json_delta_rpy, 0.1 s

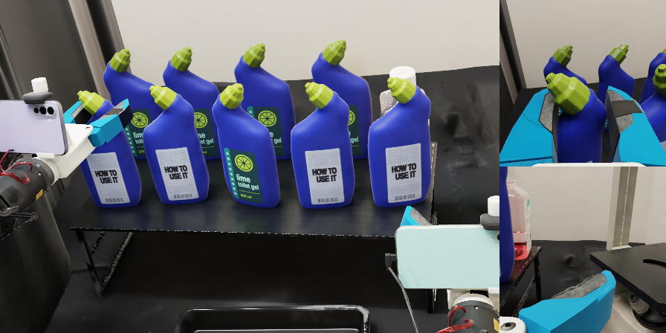R 508 -304 236, 99 -13 0, -13 -99 -3, 141. L 675 236 348, 97 -24 -6, -24 -97 0, 57. Camera -268 -199 883, 80 19 -57, 12 -98 -16

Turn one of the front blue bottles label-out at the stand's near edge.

{"left": {"position": {"x": -0.8, "y": 7.2, "z": 0.7}, "rotation": {"roll": 0.5, "pitch": 1.5, "yaw": 6.2}, "grip": 0.12}}
